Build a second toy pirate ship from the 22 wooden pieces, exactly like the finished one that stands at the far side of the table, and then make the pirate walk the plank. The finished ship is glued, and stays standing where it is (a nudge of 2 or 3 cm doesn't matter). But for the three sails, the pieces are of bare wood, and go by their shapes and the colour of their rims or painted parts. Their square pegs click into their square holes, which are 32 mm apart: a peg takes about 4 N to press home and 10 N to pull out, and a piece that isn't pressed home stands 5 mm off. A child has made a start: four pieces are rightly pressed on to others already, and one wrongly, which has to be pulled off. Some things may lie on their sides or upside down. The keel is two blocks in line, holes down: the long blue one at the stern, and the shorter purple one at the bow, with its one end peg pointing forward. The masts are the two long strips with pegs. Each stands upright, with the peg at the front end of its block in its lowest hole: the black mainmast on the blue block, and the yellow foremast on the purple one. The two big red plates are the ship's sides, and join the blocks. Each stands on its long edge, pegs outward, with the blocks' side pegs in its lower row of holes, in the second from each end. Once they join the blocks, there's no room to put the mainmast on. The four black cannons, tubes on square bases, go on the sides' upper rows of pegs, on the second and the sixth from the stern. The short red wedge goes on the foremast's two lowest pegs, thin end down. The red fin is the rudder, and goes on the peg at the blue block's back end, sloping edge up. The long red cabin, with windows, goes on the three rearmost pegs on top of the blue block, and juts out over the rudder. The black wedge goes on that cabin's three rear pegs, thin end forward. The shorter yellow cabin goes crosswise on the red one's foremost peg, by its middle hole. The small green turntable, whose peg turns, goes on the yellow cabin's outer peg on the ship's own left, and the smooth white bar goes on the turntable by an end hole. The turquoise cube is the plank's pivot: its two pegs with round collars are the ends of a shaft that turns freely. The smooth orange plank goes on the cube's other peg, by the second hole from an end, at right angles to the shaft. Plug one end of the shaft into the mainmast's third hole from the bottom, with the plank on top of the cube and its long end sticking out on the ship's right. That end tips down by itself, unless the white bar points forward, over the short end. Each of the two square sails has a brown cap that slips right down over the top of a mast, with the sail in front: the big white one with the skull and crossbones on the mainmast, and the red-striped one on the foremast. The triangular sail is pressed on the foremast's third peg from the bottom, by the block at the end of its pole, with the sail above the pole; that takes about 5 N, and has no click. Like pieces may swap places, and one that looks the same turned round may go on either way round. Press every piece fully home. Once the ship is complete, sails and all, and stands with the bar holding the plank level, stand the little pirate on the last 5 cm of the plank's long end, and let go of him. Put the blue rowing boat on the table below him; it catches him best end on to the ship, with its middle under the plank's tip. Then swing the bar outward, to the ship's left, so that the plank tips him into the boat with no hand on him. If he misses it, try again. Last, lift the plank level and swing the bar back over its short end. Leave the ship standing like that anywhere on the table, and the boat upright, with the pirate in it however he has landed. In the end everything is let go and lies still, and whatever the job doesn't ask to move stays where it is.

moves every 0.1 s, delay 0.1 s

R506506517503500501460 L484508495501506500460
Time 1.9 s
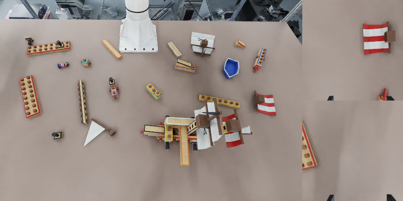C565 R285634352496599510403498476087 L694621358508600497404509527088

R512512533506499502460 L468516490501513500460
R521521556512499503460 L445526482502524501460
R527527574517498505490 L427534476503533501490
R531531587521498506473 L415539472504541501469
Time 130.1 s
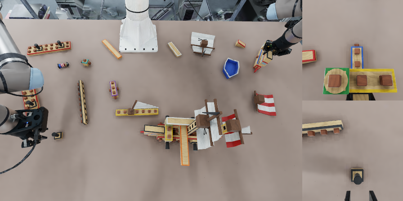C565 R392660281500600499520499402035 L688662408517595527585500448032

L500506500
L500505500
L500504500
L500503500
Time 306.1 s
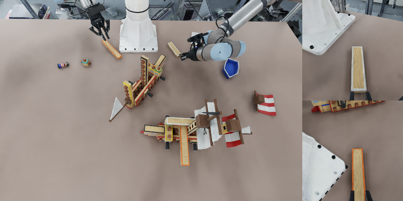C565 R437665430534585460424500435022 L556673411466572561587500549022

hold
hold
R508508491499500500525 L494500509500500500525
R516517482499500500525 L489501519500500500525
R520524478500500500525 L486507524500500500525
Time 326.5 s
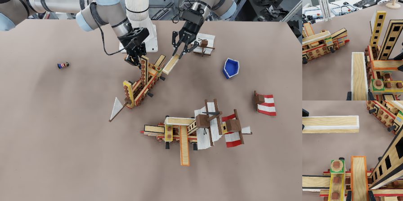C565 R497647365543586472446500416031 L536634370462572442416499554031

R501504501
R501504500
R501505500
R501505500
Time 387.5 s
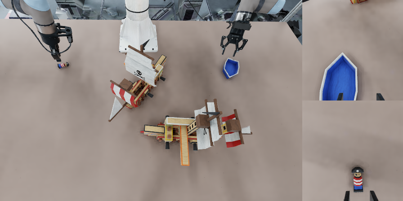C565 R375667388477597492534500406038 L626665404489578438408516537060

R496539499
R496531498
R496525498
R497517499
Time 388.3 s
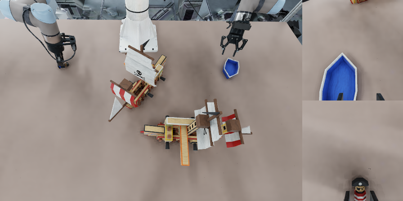C565 R374678388477597491535500407038 L626665404489578438408516537060

hold
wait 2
R500500500500500500462
R500500500500500500462
R500500500500500500462
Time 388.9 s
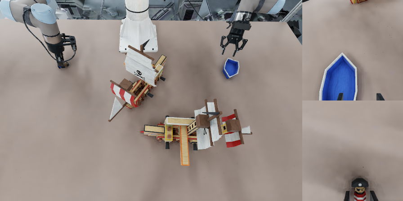C565 R374678388477597491535500407038 L626665404489578438408516537060

hold
R500500500500500500475
R500500500500500500480
R500500500500500500480
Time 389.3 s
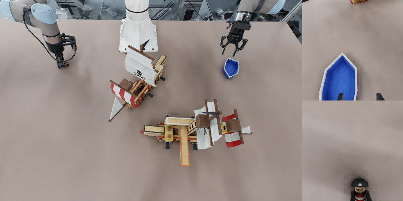C565 R374678388477597491535500407019 L626665404489578438408516537059

R500500500500500500480
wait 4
R500486500
R500473500
R505458500498502497490
R510447500497504494490
R533442498492509485490
R554439496488513476490
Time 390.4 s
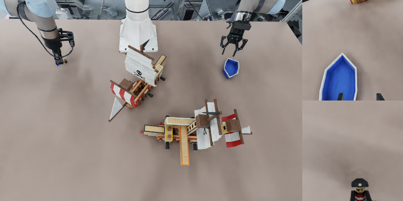C565 R375670388480597490534498406019 L626665404489578438408516537059

R574443495485518467490
R588446494484520461490
R595452494484522457490
R597455494485523454490
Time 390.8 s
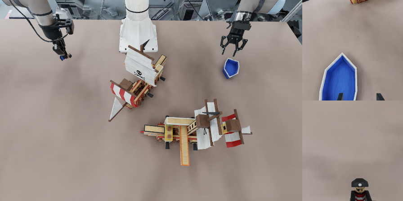C565 R394655386505597477516477404019 L626665404489578438408516537059

R598459494487523452490
R597462494489522450490
R596466493492521449490
R596468493494520448490
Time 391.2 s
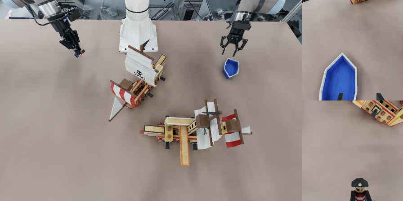C565 R415646384533587464490466407019 L626665404489578438408516537059

R598470492496518447490
R599471492497517446490
R602474491499514446490
R605477490500512447490
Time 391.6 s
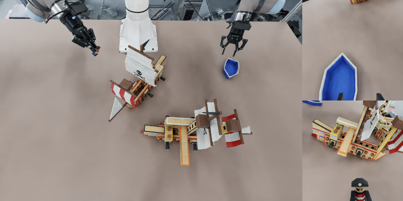C565 R439639382561564453462472412019 L626665404489578438408516537059

R600488487501509452490
R594498485501507457490
R574510484501504469490
R556519483501503479490
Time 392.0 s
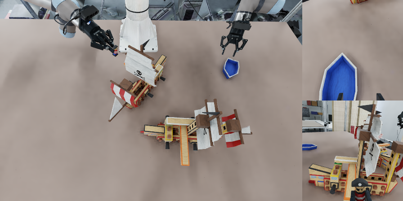C565 R464636379578535447447491416019 L626665404489578438408516537059

R536517487501501488490
R521513492501501494490
R511508495500500497490
R505504498
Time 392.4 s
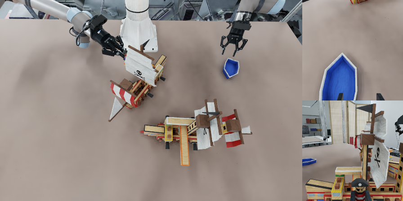C565 R474640375581524446445499417019 L626665404489578438408516537059

R503502499
hold
hold
hold
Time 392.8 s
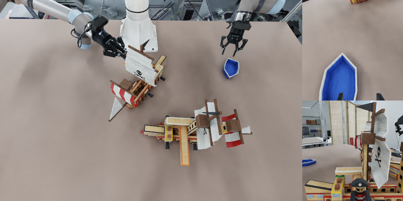C565 R475641375581524446445500417019 L626665404489578438408516537059

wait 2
R502503499
R504505497
R505508497
R505509496
R503509497
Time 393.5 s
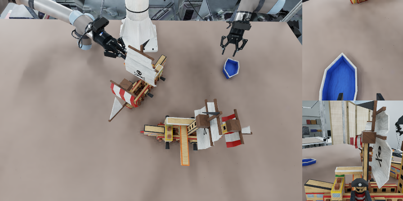C565 R476642375581524446445499417019 L626665404489578438408516537059

R502509498
R501508499
R501507500
R500505500
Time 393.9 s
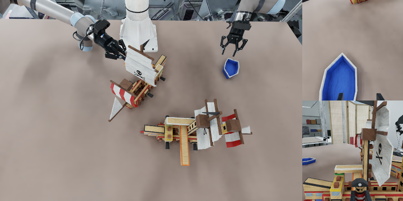C565 R477644374581524446445499417019 L626665404489578438408516537059

R500504500
R500503500
hold
hold
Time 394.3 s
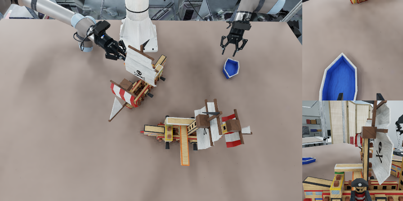C565 R477645374581524446445499417019 L626665404489578438408516537059

hold
hold
hold
L498507488500500500463
L496515477500500500463
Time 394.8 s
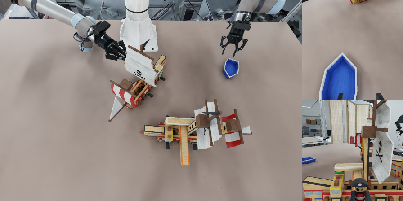C565 R477645374581524446445499417019 L626665404489578438408516537059

L494521470500500500463
L493525467
L493525470499500501473
L493525473499500501488
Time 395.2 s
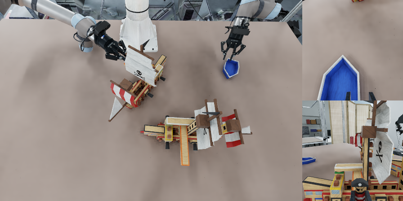C565 R477645374581524446445499417019 L625670397489578438408516537022

L494521479
L495518483
L496512489
L497507493
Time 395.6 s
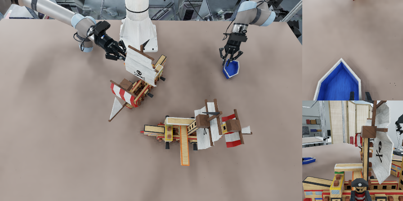C565 R477645374581524446445499417019 L624674393489578438408516537022

L498504496
L498502498
L498501499
hold
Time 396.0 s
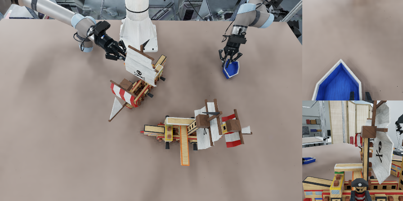C565 R477645374581524446445499417019 L624676392489578438408516537022

hold
hold
hold
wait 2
R500500500500500500518 L500500500500500500478
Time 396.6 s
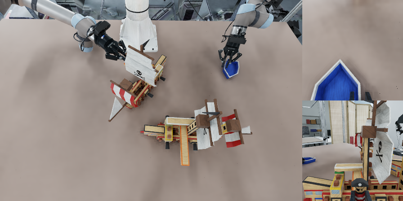C565 R477645374581524446445499417019 L623676391489577438408516537022

R500500500500500500518 L500500500500500500478
R500500500500500500518 L500500500500500500478
R500500500500500500518
R500500500500500500512 L500500500500500500487
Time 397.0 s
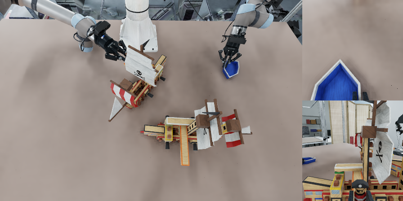C565 R477645374581524446445499417031 L623676391489577438408516537009

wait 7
R489497507 L500486500
R478493515 L500473500
R471486523501499502500 L488457503502506499496
R468479529502498504500 L475446506504511498496
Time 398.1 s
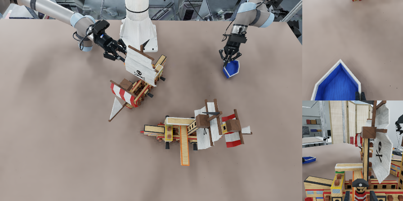C565 R475644376581524446445499417037 L623673391488577438408515537005

R492465529506492511500 L452442511506520497496
R516452528509487517500 L432443516507526496496
R542444525512480523500 L417446519507532496496
R558440521514475526500 L408449521506536497496
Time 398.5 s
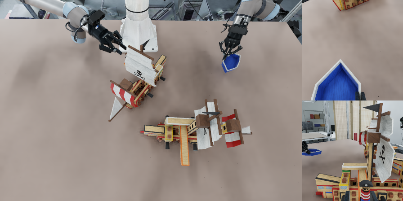C565 R473637383582532452450499413037 L613660394482580444415515550005

R568441519516470527500 L402453522505540498496
R574442517518467526500 L399456522504542499496
R578448517518466523500 L396458522502544501496
R581453516518467520500 L395460523501544502496
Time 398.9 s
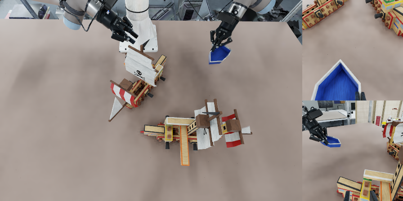C565 R492622388580557481476503403037 L587648400466584458439514578005

R570473513515471516500 L394461523499543504496
R558490510513476512500 L394462523497542506496
R539500506509484508500 L393463523496539507496
R524504503506490504500 L393464522495537508496
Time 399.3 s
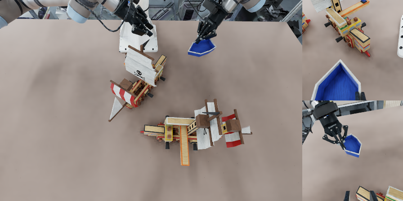C565 R507616391574567505496512401037 L564640405452583471465513593005

R512503500503495502500 L394465522495529507496
R506502499 L395466521496521506496
R502502499 L408470519497513504496
R501501499 L420475517498508502496
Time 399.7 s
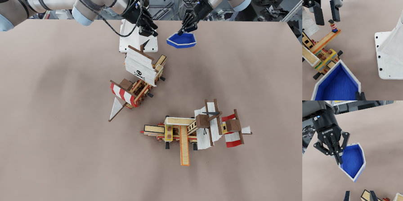C565 R512616392572568512502516401037 L536631411440578482491515598005

L444482512499504501496
L464489508
L480494504
L490497502
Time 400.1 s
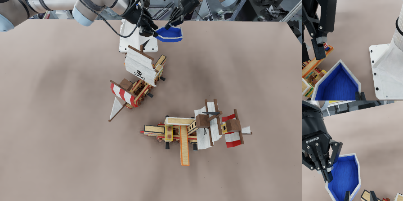C565 R512617392572569512502516401037 L523627414439578484494516599005

L496498501
L498499501
hold
hold
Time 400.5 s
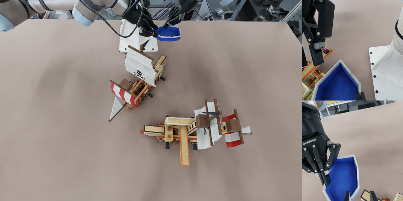C565 R512617392572569512502516401037 L522627414439578484494516599005

hold
hold
R513506502500500500485
R526511503500500500485
R534517504500500500485
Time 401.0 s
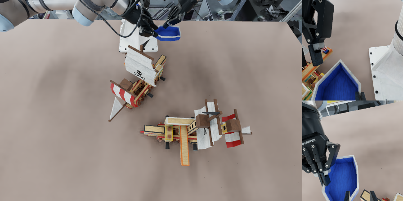C565 R513617392572569512502515401037 L521627414439578484494516599005

R539519505
R536521505
R532521505
R526519504
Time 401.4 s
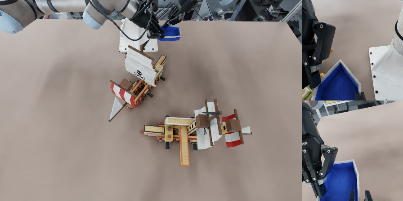C565 R521621392572569512502515401022 L522627414439578484494516599005

R520516504
R514511503
R509507502
R505503501
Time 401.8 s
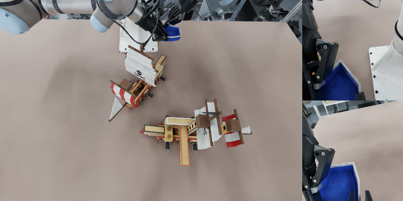C565 R526625393572569512502515401022 L522627414439578484494516599005

R503502501
R502500500
hold
hold
